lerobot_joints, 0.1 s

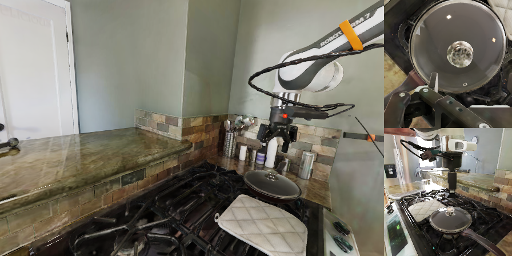R joints -13 -17 -17 -136 -4 122 9, 397 -231 221, 1 2 -100, 60 80 2, 88. Camera 289 409 407, 61 -77 -20, -77 -63 7
{"j1.pos": -13.5, "j2.pos": -16.6, "j3.pos": -16.6, "j4.pos": -136.2, "j5.pos": -4.1, "j6.pos": 121.8, "j7.pos": 8.5, "grip.pos": 100}

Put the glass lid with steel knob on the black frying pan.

{"j1.pos": -13.8, "j2.pos": -18.4, "j3.pos": -15.9, "j4.pos": -136.7, "j5.pos": -5.5, "j6.pos": 120.4, "j7.pos": 9.9, "grip.pos": 100}
